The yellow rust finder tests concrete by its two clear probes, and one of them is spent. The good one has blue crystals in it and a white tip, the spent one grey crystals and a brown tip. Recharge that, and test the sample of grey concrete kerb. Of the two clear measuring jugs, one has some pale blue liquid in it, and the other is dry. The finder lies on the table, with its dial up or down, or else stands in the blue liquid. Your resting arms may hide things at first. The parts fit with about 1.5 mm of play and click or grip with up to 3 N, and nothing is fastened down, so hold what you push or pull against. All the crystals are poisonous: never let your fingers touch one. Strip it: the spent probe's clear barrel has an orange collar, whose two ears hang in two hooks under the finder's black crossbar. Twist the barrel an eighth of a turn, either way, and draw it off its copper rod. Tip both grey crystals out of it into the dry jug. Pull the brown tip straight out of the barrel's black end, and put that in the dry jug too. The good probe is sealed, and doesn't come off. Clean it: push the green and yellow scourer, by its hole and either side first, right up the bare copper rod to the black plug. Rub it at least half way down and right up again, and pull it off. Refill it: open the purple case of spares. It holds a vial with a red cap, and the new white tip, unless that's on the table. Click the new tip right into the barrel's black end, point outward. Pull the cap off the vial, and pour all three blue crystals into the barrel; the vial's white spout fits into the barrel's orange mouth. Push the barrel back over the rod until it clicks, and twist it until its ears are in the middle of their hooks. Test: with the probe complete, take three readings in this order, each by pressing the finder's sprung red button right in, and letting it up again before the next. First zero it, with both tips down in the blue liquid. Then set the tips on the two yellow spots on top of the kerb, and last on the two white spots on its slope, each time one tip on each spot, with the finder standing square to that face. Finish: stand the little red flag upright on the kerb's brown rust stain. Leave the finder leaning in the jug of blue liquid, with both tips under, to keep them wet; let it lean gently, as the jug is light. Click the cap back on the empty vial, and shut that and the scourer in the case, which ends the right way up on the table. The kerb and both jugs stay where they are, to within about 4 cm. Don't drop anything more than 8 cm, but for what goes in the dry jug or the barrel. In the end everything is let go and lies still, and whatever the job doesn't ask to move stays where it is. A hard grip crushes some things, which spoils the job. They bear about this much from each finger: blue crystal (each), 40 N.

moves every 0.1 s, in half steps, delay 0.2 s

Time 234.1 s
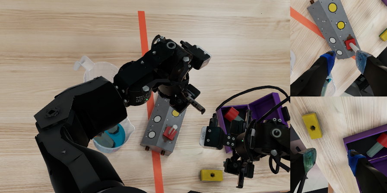C566 R584699295502600508516492598045e630635265 L550685323529596502569481431030e494635287

R488518483492488497500
R491520487494488497500
R495516491496492498500
R495512493496492498500e494500518
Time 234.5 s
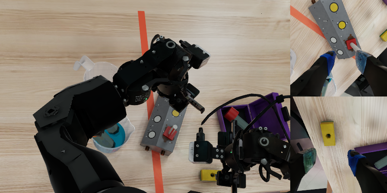C566 R581702290503600503507497600045e627638266 L550685323528596503570481431030e493635287

R494510495496492498500e494498520
R494510499498494498500 Le497490506
R492510499498496500500 Le497490506
R494508499498496500500
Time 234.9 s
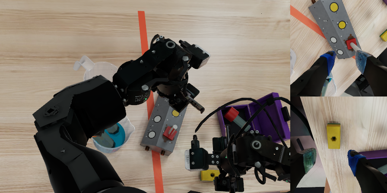C566 R580704288504600500502500600045e626639267 L550685323529596502570480431030e493635287

R498504502
R497500506
R497500506
R497500506
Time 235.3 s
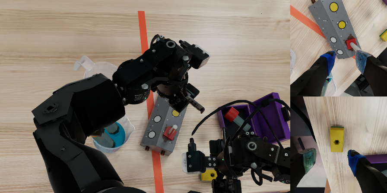C566 R579706287505600498501502600045e625639268 L550685323529596503570481431030e493634288

R499500506
R499498506
R500498504
hold
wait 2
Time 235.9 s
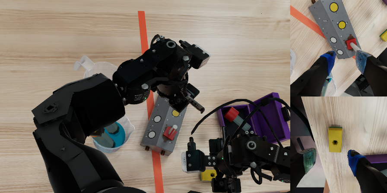C566 R579705287505600499500501600045e625640268 L550685323529596503570481431030e493634288

R500520500
R500536500
R504540496
R505534492
R505526490
R503522490
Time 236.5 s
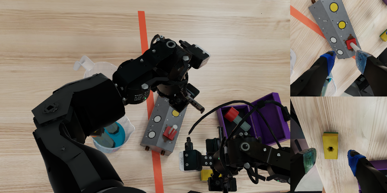C566 R579712289504600500500500600045e624641268 L550685323529596503570481431030e493634288

R503518492
R501518492
R503518492e491512485
R501518490e492512483
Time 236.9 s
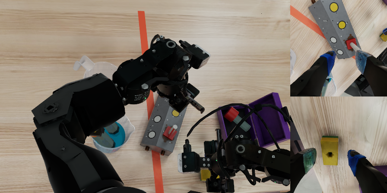C566 R579715289504600500500500600045e622642267 L550685323529596503570481431030e493634288

R501516492
R502510498
R502506496
R500502496500502500460
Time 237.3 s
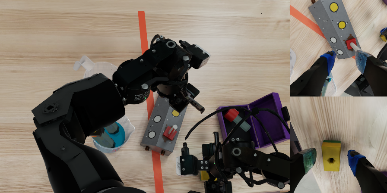C566 R579718288504600499499501600045e621643266 L550685323529596503570481431030e493634288

R500502496500502500460
R500502496500502500469
R500502496500502500475
R500502496500502500475
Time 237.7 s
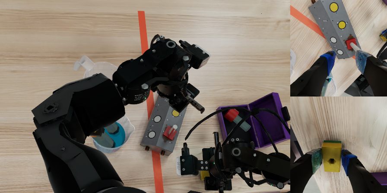C566 R580718288505600500500500600026e621643266 L550685323529596503570481431030e493634288

R500502496498500500475
R500500496
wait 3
R509470509500508498490
R518440520500516496490
R532440545504518496490
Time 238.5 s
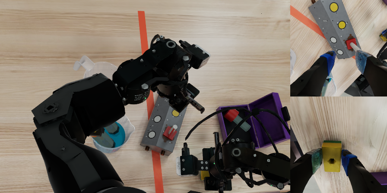C566 R579716287505600498502502600026e622643266 L550685323529596503570481431030e493634288

R541458558504518498490
R546466563504518496490
R549476561504516496490
R551484561502514496490
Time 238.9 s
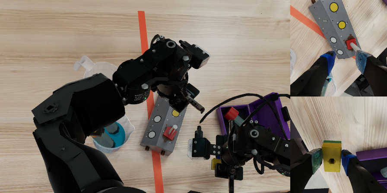C566 R587707296506600497516502599026e626638268 L550685323529596503570481431030e493634288

R549488557502514496490e514472527
R532490543504510498490e512474525
R529498533502506498490
R524506526
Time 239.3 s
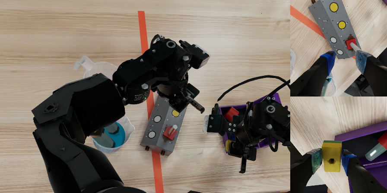C566 R594705305507600498523501597026e628635271 L550685323529596503570481431030e493634288

R525506530502504500490
R520504526
R516504522502504500490
R512500521
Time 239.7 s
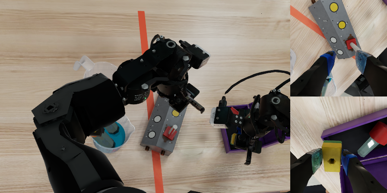C566 R598707308506600496526503597026e628634273 L550685323529596503570481431030e493634288

R512500521e505486514
R512500521504502500490e504484516
R512500519
R517500514
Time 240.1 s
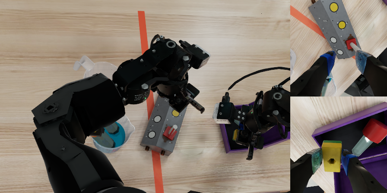C566 R599708311504600497527502596026e628633275 L550685323529596503570481431030e493634288

R507498511
R503498508
R501496506
R503496506
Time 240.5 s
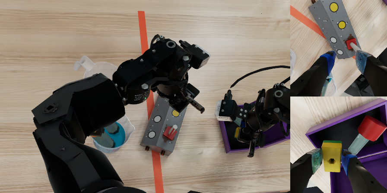C566 R601708312505600497528502596026e628632275 L550685323529596503570481431030e493634288

R501496506
R501496506
R502498504
hold
hold
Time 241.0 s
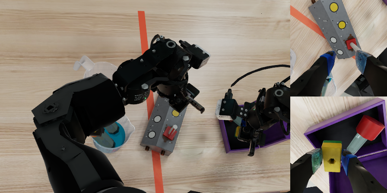C566 R601708313505600497528501596026e628632276 L550685323529596503570481431030e493634288

hold
R502508500502500502490
R504516502
R506524497
R505528494
R499526492
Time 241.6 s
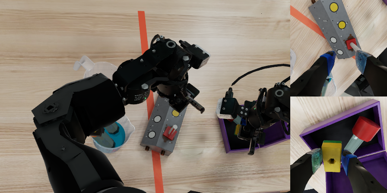C566 R603709315505600500528499596026e628632276 L550685323529596503570481431030e493634288

R501516492
R501514492
R499518492
R499520490
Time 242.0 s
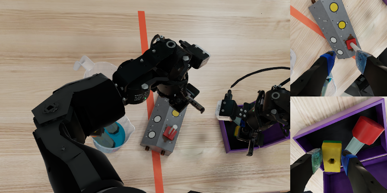C566 R603712315505600500528499596026e627634276 L550685323529596503570481431030e493634288

R499520492
R499516494
R499510492
R501506492
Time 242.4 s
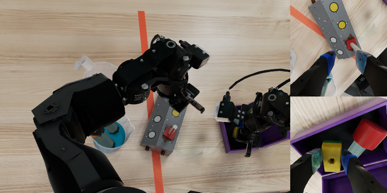C566 R602715315505600500528499596026e626635276 L550685323529596503570481431030e493634288

R501504492
R501504492
R499504492
R499504494
hold
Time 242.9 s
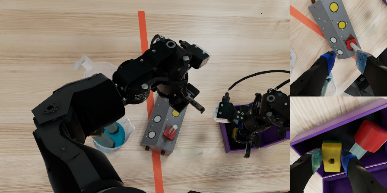C566 R602716314505600499528500596026e625635276 L550685323529596503570481431030e493634288

hold
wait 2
R500500500502500500514
R500500500502500500508
R500500500500502500506
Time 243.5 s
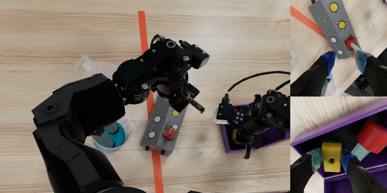C566 R602716314505600499528500596027e625635276 L550685323529596503570481431030e493634288

hold
hold
hold
hold
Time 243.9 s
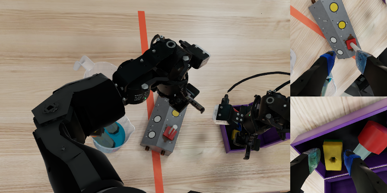C566 R602716313504600499528500596034e626635276 L550685323529596503570481431030e492633287

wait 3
R500472500 L490482503514492495540
R500446500 L477462506527484492540
R502436524510498497500 L472458503529484491531
R503436549519498494500 L478464500527486490513
R501442548519498494500 L482470498523488492500
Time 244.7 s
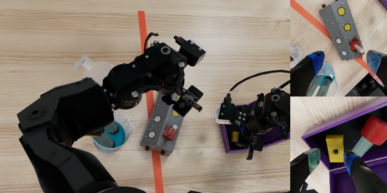C566 R602709313506600499528499596034e628633275 L546679325531593519575488435071e486633284

R514448547519498494500 L484472499521488494500
R525450551521498494500 L482470500521488492500
R533448553523498492500e518468506 L482470500521488492500
R539452552525498494466e520464500 L480470500523486494500
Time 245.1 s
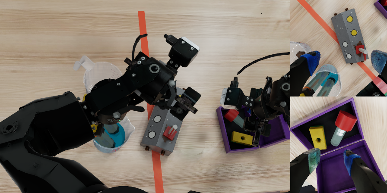C566 R605699323510599512527486595034e631628276 L542673325533587537580495441076e479632278

R544458548525496494466 L480468500523486492500
R548462541523496494481 L480470500521488492500
R550464541524494498500 L488484499513494495500e492512473
R557468539524494500500 L498496496e503518484
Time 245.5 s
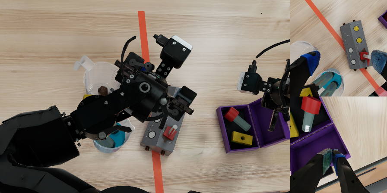C566 R614690333513594531524467591000e635622274 L538666327532577555586500449076e475633272

R561470536522496500500 L502502496
R566478526522492504500 L504502496
R572484521523488508500 L504500498
R563494510516492505500 L504500498
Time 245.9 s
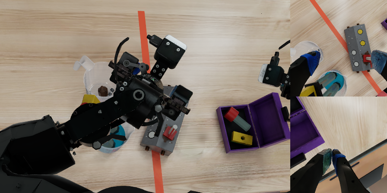C566 R623684340508589546520454586000e639617271 L537666327532576556587501450076e474633270

R553508493513486509500
R546520480517478516500 Le509514495
R541540452509478511500 Le509514493
R526546440505480509500
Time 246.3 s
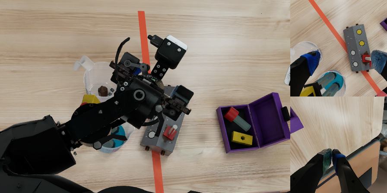C566 R633684341493581559515443581000e641613266 L537666327532576556586501449076e474634270

R507542446501480510500
R500536456499486506500
R497526468500492502500
R489526467498492502500
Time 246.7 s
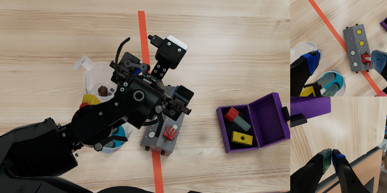C566 R637691332482578560508440580000e642612263 L537666326533576556586500450076e475635269

R490522473498494502500
R492518477498494502500 Le509514493
R494516481 Le509514493
R496514484500496502500
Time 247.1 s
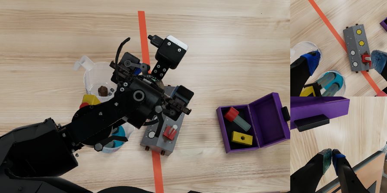C566 R635694327478577559506440580000e642612262 L537666327532576556586501449076e475636269

R494514483
R496514482498496502500
R494514483
R497510490
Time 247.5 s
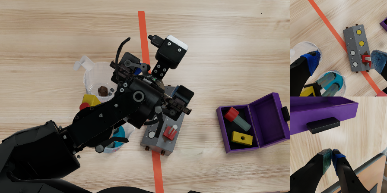C566 R634696325476577559505440580000e642613262 L537666327533576556586500450076e476637268

R499506492
R501504494
R501504494
R501504494
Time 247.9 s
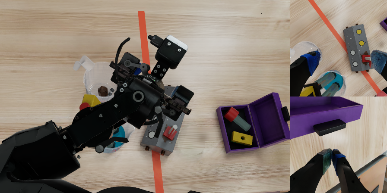C566 R634697324475577559505440580000e642613262 L537666326533576556586500449076e476637268

R501504494
R500504496
hold
hold
hold
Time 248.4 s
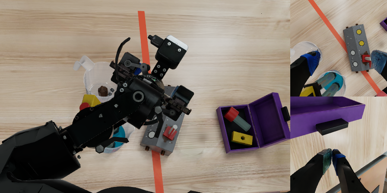C566 R634697324475577559505441580000e642613262 L537666326533576556586500449076e476637268

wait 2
R490498497
R482496494500498500500
R476494494
R482492496
R474486496
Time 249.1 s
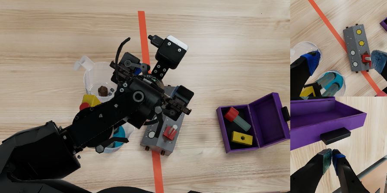C566 R630697323474577558504441581000e642613262 L537666326533576556586500449076e476637268

R464480495
R458478494500500498500
R454478496
R450482495
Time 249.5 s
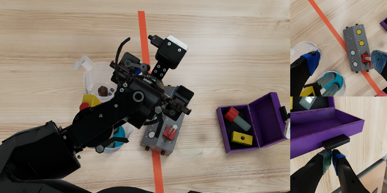C566 R625694322476578558503441581000e643610261 L537666326533576556586500449076e476637268

R450484497502498500500
R450488497
R450492497502498498500
R452498498
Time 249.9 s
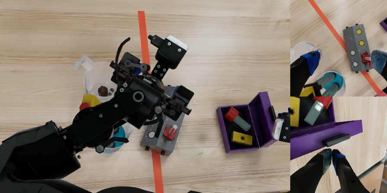C566 R617692320477578558502441581000e643609261 L537666326533576556586500449076e476637268

R446502497502498500500
R450508495500500498500
R452510496e492536497
R456516496502500498500e490540495
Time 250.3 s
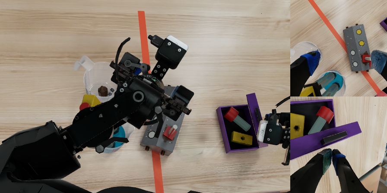C566 R608693319479578558501441580000e642613261 L537666326533576556586500449076e476637268

R460520498
R462526496
R468528497500500498500
R484520497
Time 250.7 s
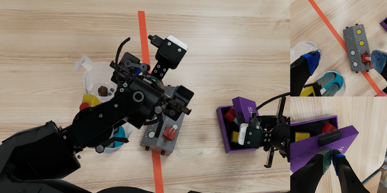C566 R599697319479578559500439580000e640619261 L537666326533576556586500449076e476637268

R490518497
R492520499500500496500
R488524497
R492516497
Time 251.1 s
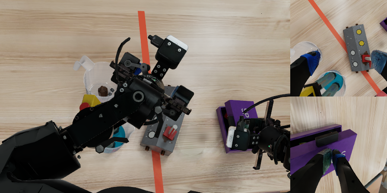C566 R596701318480578559499439580000e638624262 L537666326533576556586500449076e476637268

R498512500
R500514500
R500516500
R500516498500502496500
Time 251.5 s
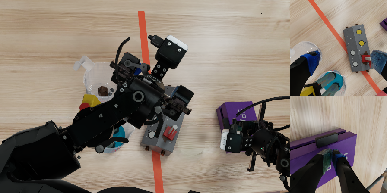C566 R594704318480578559499439580000e636627263 L537666326533576556586500449076e476637268

R498514500
R498510498
R503510494
R503510492
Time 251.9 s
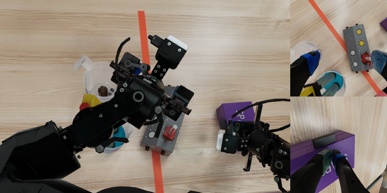C566 R593706319481577561499437578000e635629263 L537666326533576556586500449076e476637268

R503508492
R505510492
R505510492
R505508492
R505508492
R505508492
R505510492
R505510490
R507476489494500497540
R509444487494500497540
R506410476498500500540
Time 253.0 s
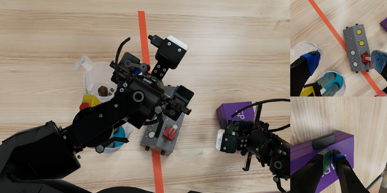C566 R593705318481578560499438579010e636627262 L537666326533576556586500449076e476637268

R501390468502500500529
R496430476500500502516
R493474493502500502506
R498496502
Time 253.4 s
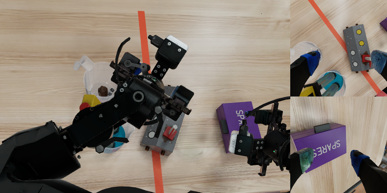C566 R595689312481579559497440580058e641617261 L537666326533576556586500449076e476637268

hold
hold
hold
hold
hold
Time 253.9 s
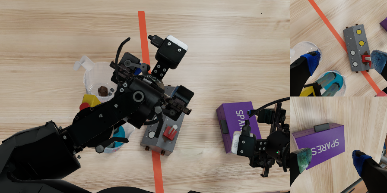C566 R595689312482579559498440580059e642615260 L537666326533576556586500449076e476637268

hold
hold
hold
hold
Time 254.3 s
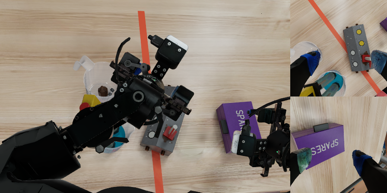C566 R595688312482579559498440580059e642615260 L537666326533576556586500449076e476637268

hold
hold
hold
hold
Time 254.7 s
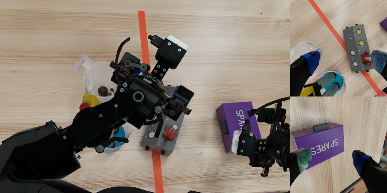C566 R595688312482579559498440580059e642615260 L537666326533576556586500449076e476637268

hold
hold
hold
hold
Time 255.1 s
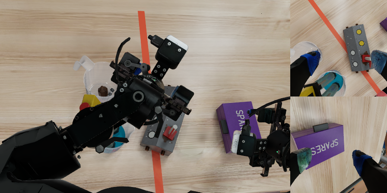C566 R595688312482579559498440580059e642615260 L537666326533576556586500449076e476637268

done
